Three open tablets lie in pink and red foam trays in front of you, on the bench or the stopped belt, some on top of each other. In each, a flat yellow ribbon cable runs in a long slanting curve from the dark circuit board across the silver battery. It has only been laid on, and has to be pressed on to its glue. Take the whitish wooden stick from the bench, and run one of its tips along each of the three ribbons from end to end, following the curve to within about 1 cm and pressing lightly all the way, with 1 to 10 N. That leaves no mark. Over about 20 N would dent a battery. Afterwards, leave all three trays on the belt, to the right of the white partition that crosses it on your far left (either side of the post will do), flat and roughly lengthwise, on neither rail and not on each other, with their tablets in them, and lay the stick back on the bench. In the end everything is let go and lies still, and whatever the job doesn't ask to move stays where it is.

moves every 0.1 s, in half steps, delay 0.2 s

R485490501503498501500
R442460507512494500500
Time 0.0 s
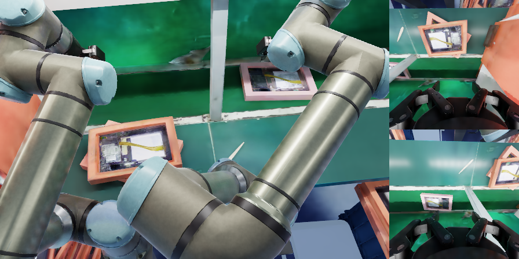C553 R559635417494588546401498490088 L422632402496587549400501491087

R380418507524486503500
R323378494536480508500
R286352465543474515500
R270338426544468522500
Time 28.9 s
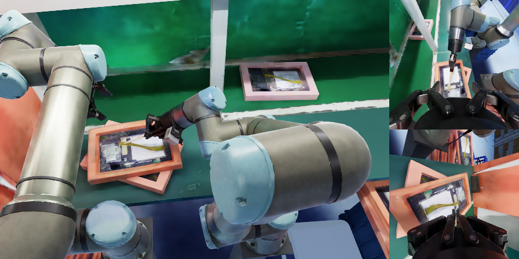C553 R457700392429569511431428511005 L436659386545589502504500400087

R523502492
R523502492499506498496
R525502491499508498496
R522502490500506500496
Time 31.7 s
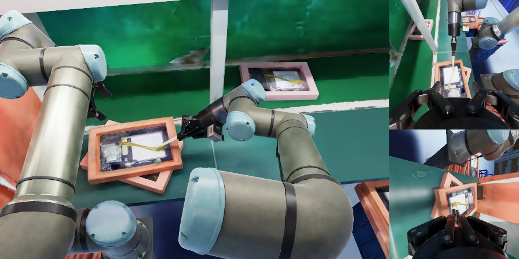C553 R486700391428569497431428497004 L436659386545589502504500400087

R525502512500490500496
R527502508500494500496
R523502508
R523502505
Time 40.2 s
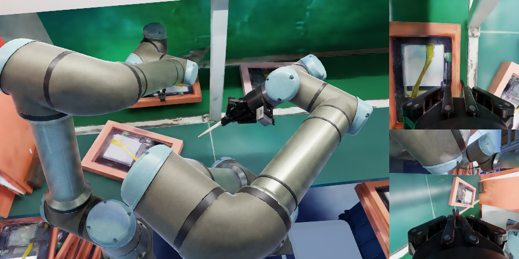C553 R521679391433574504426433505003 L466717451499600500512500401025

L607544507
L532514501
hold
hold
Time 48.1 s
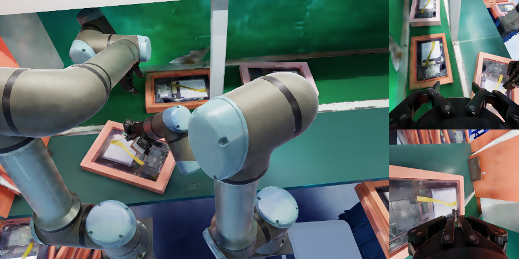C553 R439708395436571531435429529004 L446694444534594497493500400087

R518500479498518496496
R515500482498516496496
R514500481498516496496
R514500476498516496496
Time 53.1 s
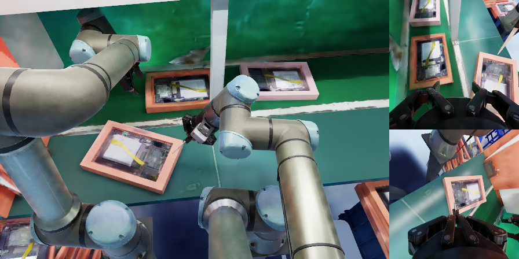C553 R496692385454588512426454549003 L446694444534594497493500400087

R655522570465512519498
R648518553471512523498
R629514536480510525498
R601510522485508522498
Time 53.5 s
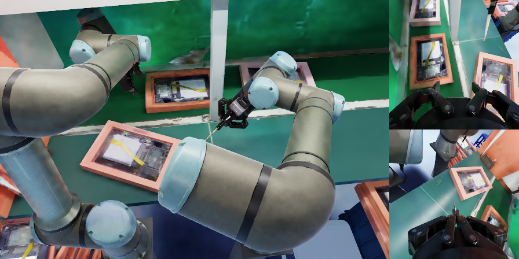C553 R523697400447585495433462564003 L446694444534594497493500400087

R563506511492504514498
R530502504497502506498
R508500502
hold
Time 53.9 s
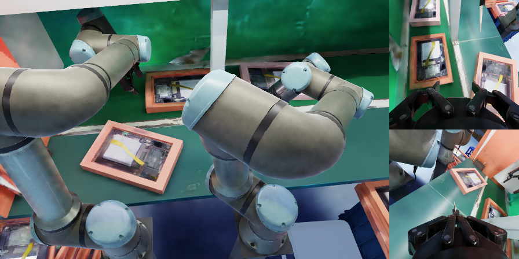C553 R540698404437577490441461570003 L446694444534594497493500400087

hold
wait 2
R507496512
R528488551510498501498
R559478602520496503498
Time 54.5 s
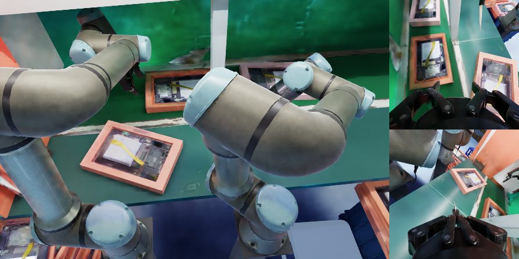C553 R541698404436577490441460570003 L446694444534594497493500400087

R590474656530494504498
R616476694537492505498
R634486718544490505498
R644502729549490505498
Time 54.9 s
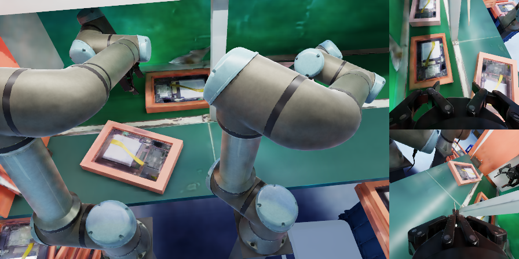C553 R553695424435576498440450563003 L446694444534594497493500400087

R647518730548490503498
R642534716547490502498
R630542691541490500498
R609548657537492500498
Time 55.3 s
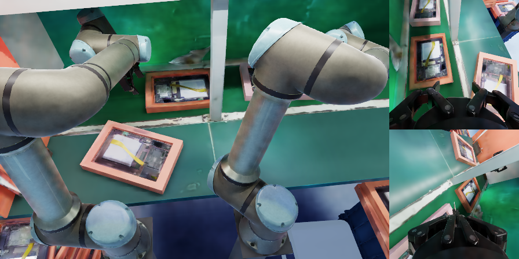C553 R579695466433572517438433541003 L446694444534594497493500400087

R583542617529494498498
R550530571518496499498
R524514530509498500498
R508504507
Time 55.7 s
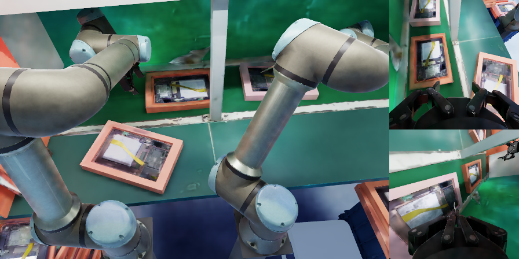C553 R597703494432567529436426522003 L446694444534594497493500400087

hold
hold
hold
hold
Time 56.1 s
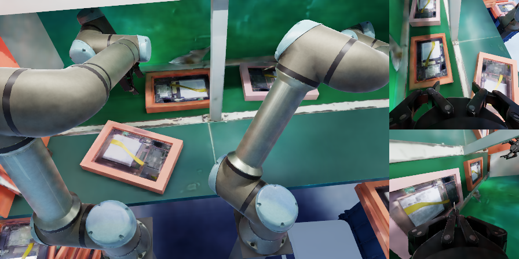C553 R599704496432566530436425520003 L446694444534594497493500400087

R498512496
R497522495
R497524495
R509520495
R519518494
R529518491
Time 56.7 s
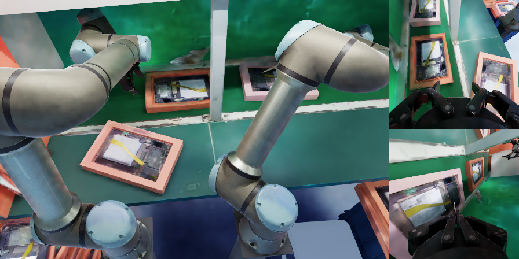C553 R599707495432566530436425520003 L446694444534594497493500400087

R529516491
R525514491
R525508491497502499497
R528504489497504499497
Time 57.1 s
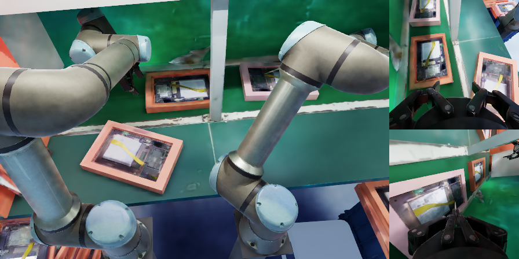C553 R603709494431566530436425519003 L446694444534594497493500400087

R523504492
R522502490499504498497
R524502489499504498497
R522502490
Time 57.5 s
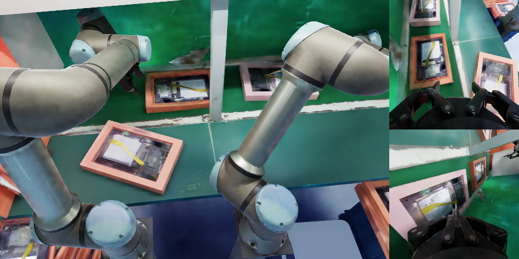C553 R607710492432567531437426521003 L446694444534594497493500400087

R522498490499506498497
R525498486500506496497
R521498488501506497497
R520498487499506498497
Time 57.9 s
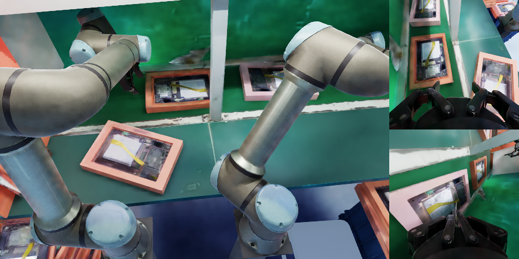C553 R611710491434567533437426523004 L446694444534594497493500400087

R522498486499508498497
R520498487498506496497
R520500487498506496497
R522498486499506498497
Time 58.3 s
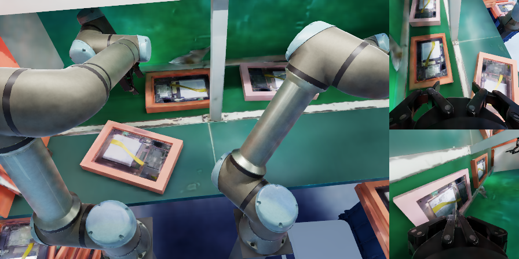C553 R615709488436568536437427526004 L446694444534594497493500400087

R520498487
R521498488499502498497
R523498487
R521498488
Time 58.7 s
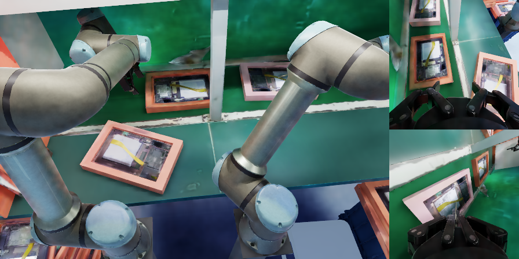C553 R618709486438569537437428528004 L446694444534594497493500400087

R520498491498498496497
R526498493498496496497
R535500492498492496497
R535502492499488498497
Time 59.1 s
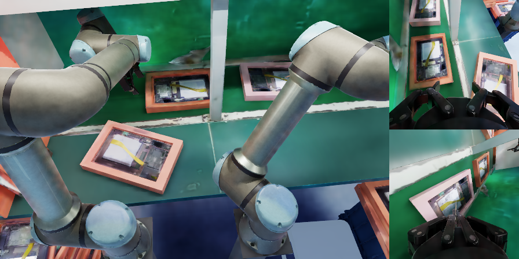C553 R621709485438570536436429529003 L446694444534594497493500400087

R523504496499490498497
R524502498499488498497
R525502500498486496497
R523502501499486498497
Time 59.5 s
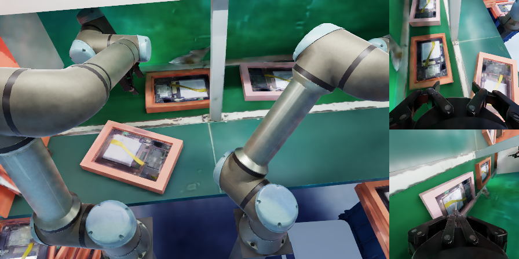C553 R626708484437571532433430524003 L446694444534594497493500400087

R524504503499486498497
R525504504499482498497
R525504504498484496497
R522502506499484498497
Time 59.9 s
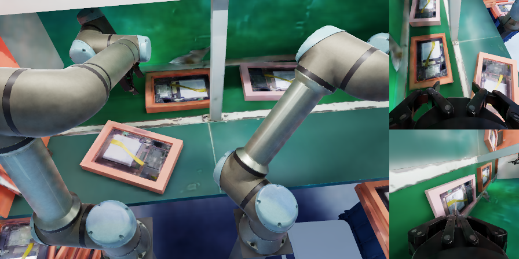C553 R631708484435572525430431518003 L446694444534594497493500400087

R524502510499484498497
R524502510499484498497
R521504509499486498497
R524504510499484498497
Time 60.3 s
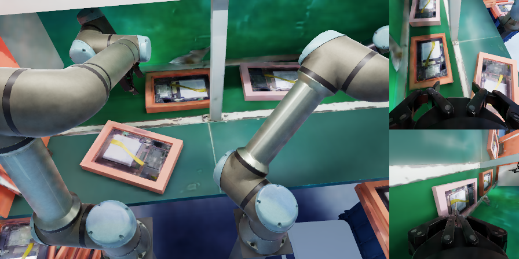C553 R635708486434572519428431512003 L446694444534594497493500400087

R521504509499486498497
R523502505499492498497
R526502502499496498497
R535502501
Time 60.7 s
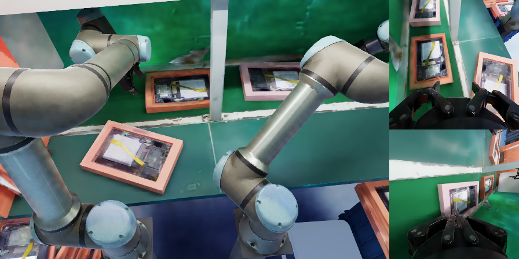C553 R639707487433573513427432506003 L446694444534594497493500400087

R534504500
R524504498
R512490498
R504474498
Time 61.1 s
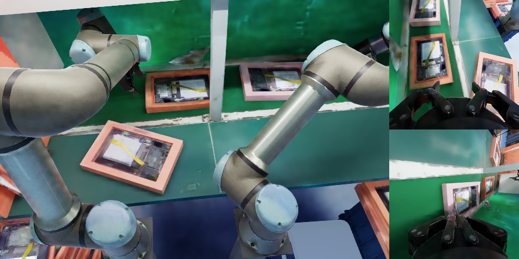C553 R644707488433574513426433505003 L446694444534594497493500400087

R504456470494510501497
R507446442488520502498
R511434412483528502498
R512432409483528502498
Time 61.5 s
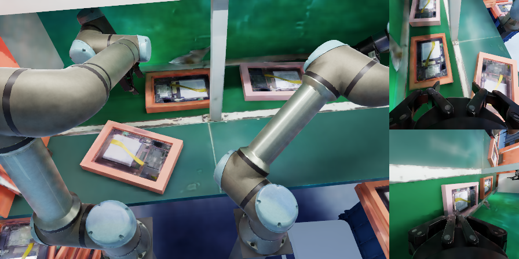C553 R645702485433573513427432509003 L446694444534594497493500400087

R511430405481530503498
R511432407481530503498
R507456442488520502498
R503480476496508500498
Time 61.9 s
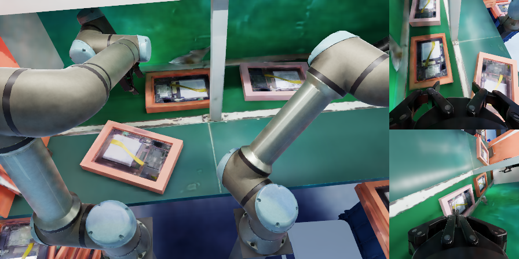C553 R647689466435574517433433532003 L446694444534594497493500400087

hold
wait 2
R504514486496506505498
R514554447480520518498
R523602392460538536498
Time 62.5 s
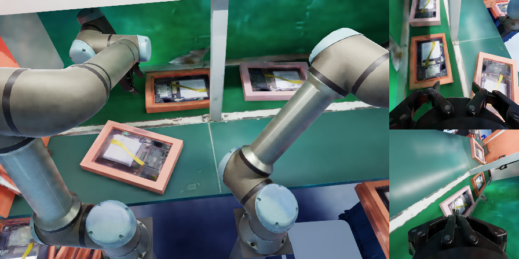C553 R648687463435574518435434536002 L446694444534594497493500400087

R519640343444554551498
R503650318434560562498
R481640316432560567498
R466614334437552564498
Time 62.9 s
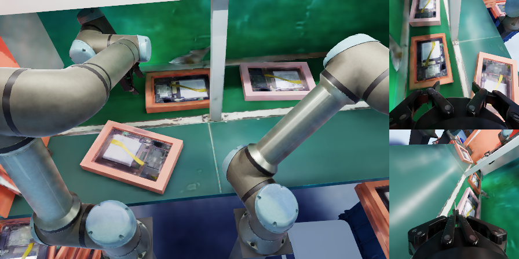C553 R651705442424562518463435567002 L446694444534594497493500400087

R459582367450540555498
R468548417467526536498
R482522464486512517498
R495506491496504505498
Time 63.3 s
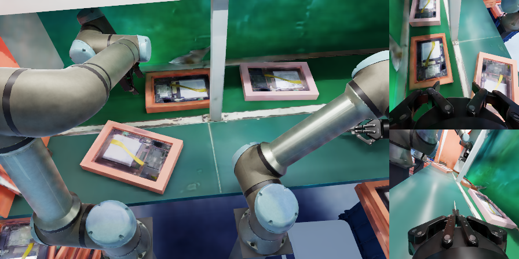C553 R645724414411538526509460591002 L446694444534594497493500400087

hold
hold
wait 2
R500500500500500500540
R500500500500500500540
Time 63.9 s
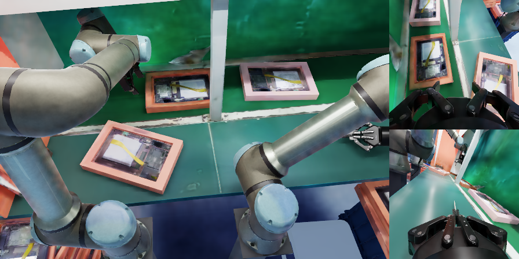C553 R644726411410535527514464592002 L446694444534594497493500400087

R500498500500500500540
R500498500500500500530
R502472499497500495540
R504444500493500492540
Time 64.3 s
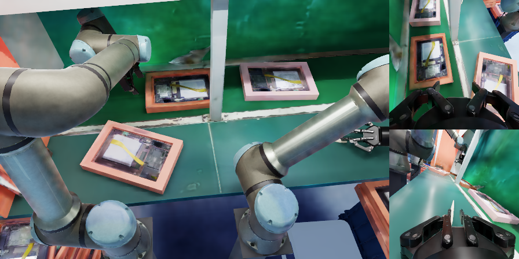C553 R644726411410535527514464592032 L446694444534594497493500400087

R510424497485504481540
R513426495478506473532
R517426493474506464520
R517428493472506465508
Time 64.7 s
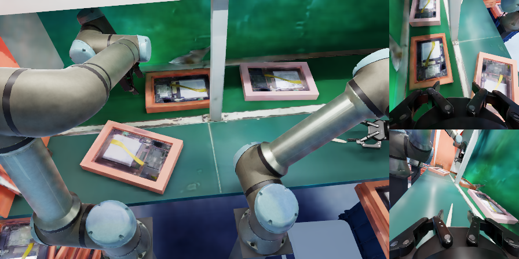C553 R645717411414543526513469594074 L446694444534594497493500400087

R517428493472506465500
R518428492472506465500
R511454496483504477500
R504480500492502490500
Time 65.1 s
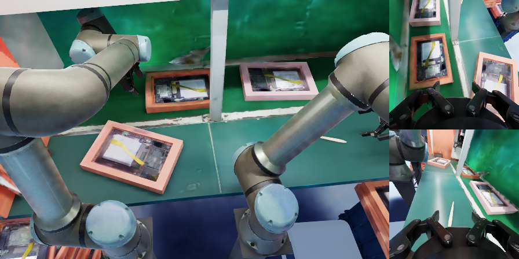C553 R649704409427565520512483598088 L446694444534594497493500400087

hold
hold
hold
hold
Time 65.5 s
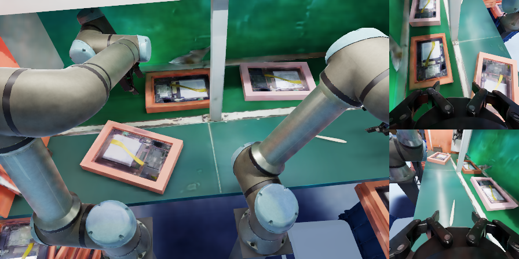C553 R650699409432571517512488599088 L446694444534594497493500400087

L502510492499502503500
L510540472501506511500
L518578442502514520500
L522606415504520528500
L517618397505524534500
L505614392508524535500
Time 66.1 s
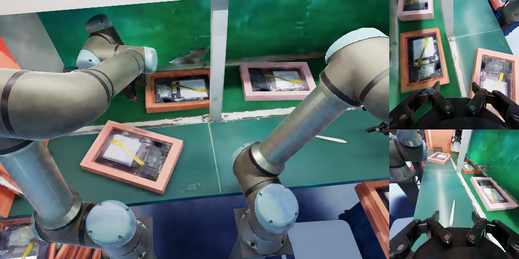C553 R650699409432571517512488599088 L449703437526596496487500401087

L494600398508524532500
L488576415507520526500
L490548444505514518500
L494520476504506507500
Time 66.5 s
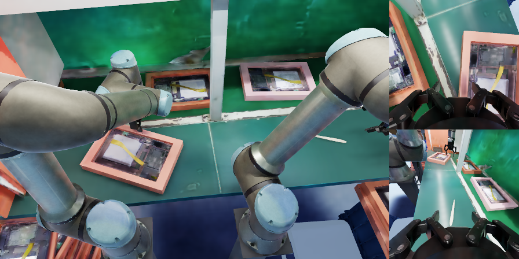C553 R650699409432571517512488599088 L449723418505600498472500404087

L498504496
hold
hold
hold
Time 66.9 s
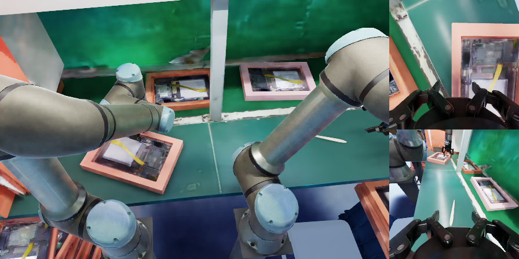C553 R650699409432571517512488599088 L448727414500600500468500405087

L500500500500498500460
L500500500500498500460
L500500500500500500460
L500500500500500500460
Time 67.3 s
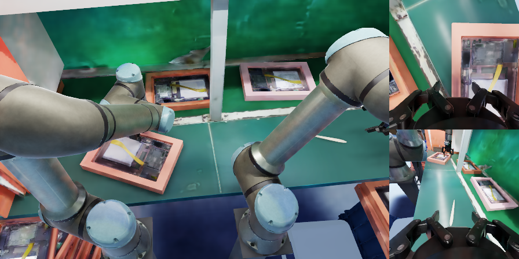C553 R650699409432571517512488599088 L448727414500600500469500405072

L500500500500500500460
L500500500500500500460
L500500500500500500468
L500500500500500500475
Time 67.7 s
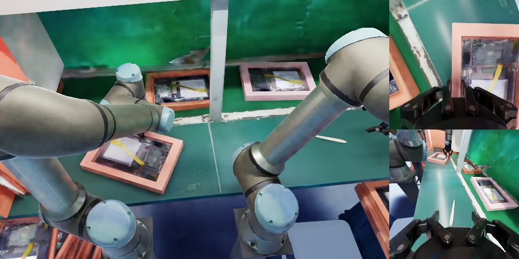C553 R650699409432571517512488599088 L448727414500600500469500405025

L500500500500500500475
L500500500500500500475
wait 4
L500492500
L500484500
L473468497500496500490
L447458495500490500490
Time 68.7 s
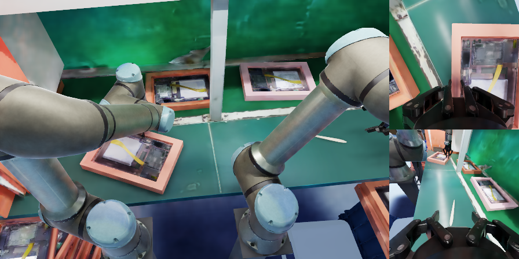C553 R650699409432571517512488599088 L448726413500600500469500405025

L413442491500484500490
L399434491500480500490
L389426488500478500490
L389426488500478500490
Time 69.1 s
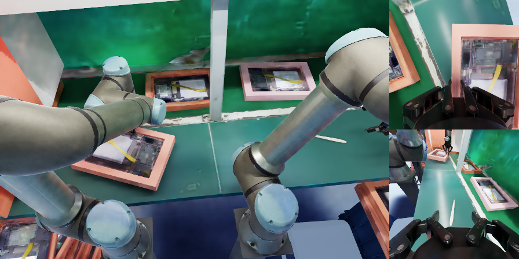C553 R650699409432571517512488599088 L438718412500600500475500403025

L390426487500480500490
L391428489500480500490
L432454492500488500490
L471480498
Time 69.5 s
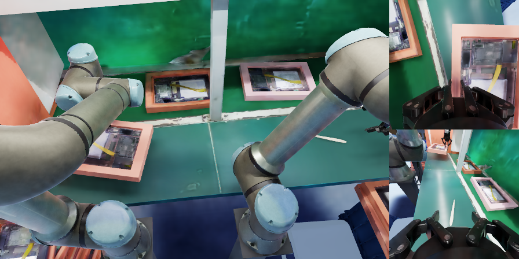C553 R650699409432571517512488599088 L417705410500600500489500401025

hold
hold
L500498509
L496496534500498500490
L492492573500496500490
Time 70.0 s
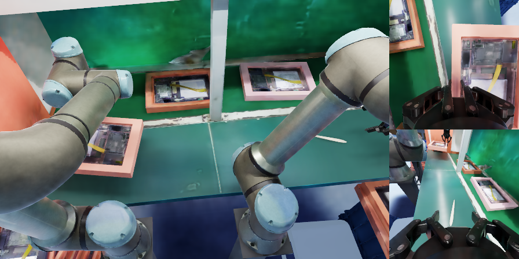C553 R650699409432571517512488599088 L411701410500600500493500400025

L486492611499492498490
L481496640499492498490
L475508662499490498490
L471524676500490500490
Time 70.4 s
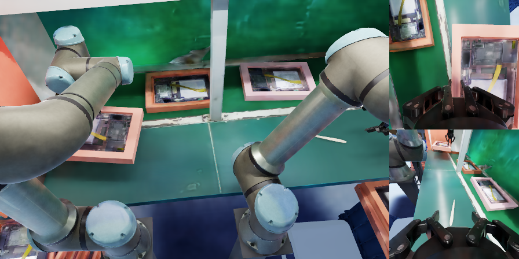C553 R650699409432571517512488599088 L409699424500600500496500400025

L465542681499488498490
L461558679499488498490
L458570669499488498490
L460580652500488500490
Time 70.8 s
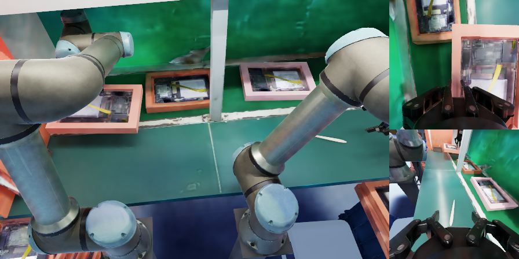C553 R650699409432571517512488599088 L403705461501600500504500400025

L461582629499490498490
L466578603497492499490
L473562576497494499490
L483542544
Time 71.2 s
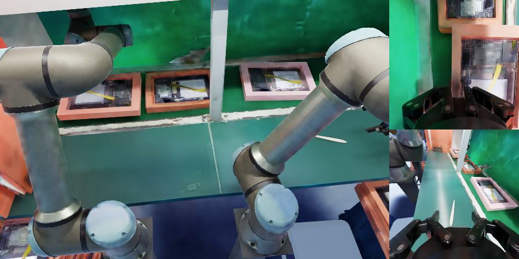C553 R650699409432571517512488599088 L396719486502600500510500400025

L491520516
L496506502
hold
hold
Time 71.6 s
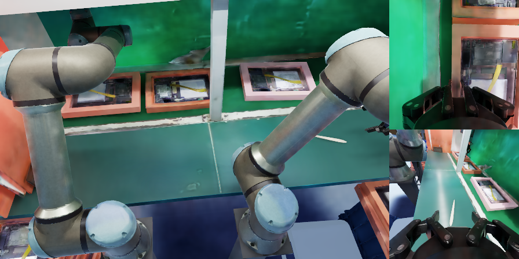C553 R650699409432571517512488599088 L394725492502600499512499401025

hold
L498506501
L500510500
L500514500
L500512500
L500512500
L500510500
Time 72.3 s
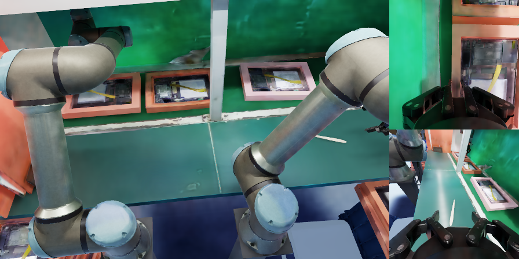C553 R650699409432571517512488599088 L394726492502600499512499401025

L500506500502500499540
L500504500502500499540
L500500500502500499540
L500496500500500500540
